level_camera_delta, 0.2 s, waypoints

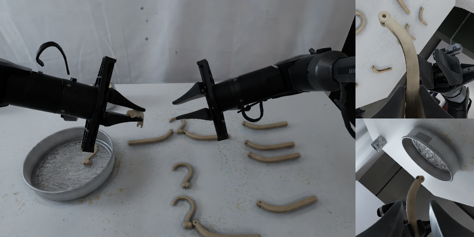R 6 309 400, -91 41 8, 24 66 -71, 29. L -82 282 355, 83 48 27, 26 -77 59, 12. Camera 485, 0 64 77, 100 1 0

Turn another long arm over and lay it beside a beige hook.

R548533516554468475501 L502544483538536530488
